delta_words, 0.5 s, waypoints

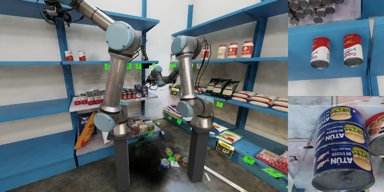R 21 237 1368, -37 60 71, -89 0 -46, 88. L -545 -257 908, -25 53 81, -96 0 -29, 66. Camera 794, 0 26 97, 100 1 0

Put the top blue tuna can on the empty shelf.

R left 8 down 39 away 9 tipaway 1 tipleft 1 close 1 L right 0 open 1
